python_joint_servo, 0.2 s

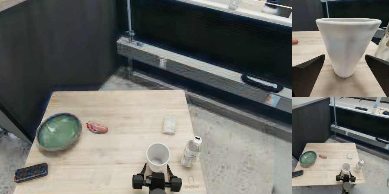R joints -7 102 14 75 1 0, 376 -47 65, 97 -13 -22, -13 -99 0, 86. Camera 99 37 841, 65 -6 -76, -7 -100 3
arm.servo_j([-0.120, 1.784, 0.247, 1.312, 0.009, -0.001])
arm.gripper.move(0.086)

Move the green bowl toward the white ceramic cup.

arm.servo_j([-0.118, 1.675, 0.206, 1.240, 0.010, -0.001])
